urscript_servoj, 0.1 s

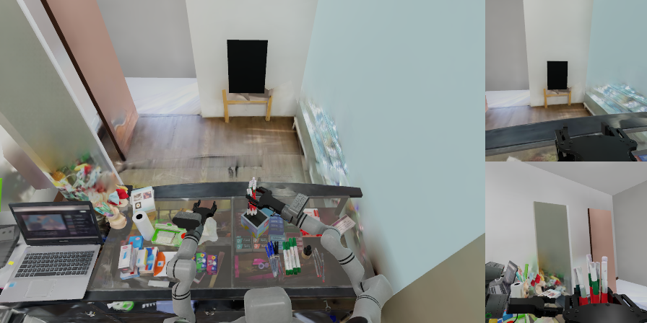R joints 38 95 -94 -95 -93 -30 151, 497 28 264, 57 82 1, 82 -57 -5, 47. L joints -22 -122 68 122 157 69 -174, 524 224 153, 94 -15 -29, -15 -99 2, 62. Camera -98 77 1091, 68 -1 -73, -1 -100 0
servoj([0.6629, 1.6509, -1.6482, -1.6640, -1.6185, -0.5240, 2.6423]) # right
rq_move(61) # right
servoj([-0.3869, -2.1376, 1.1828, 2.1233, 2.7403, 1.1973, -3.0345]) # left
rq_move(0) # left

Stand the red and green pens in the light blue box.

servoj([0.6632, 1.6536, -1.6465, -1.6620, -1.6132, -0.5242, 2.6362]) # right
rq_move(245) # right
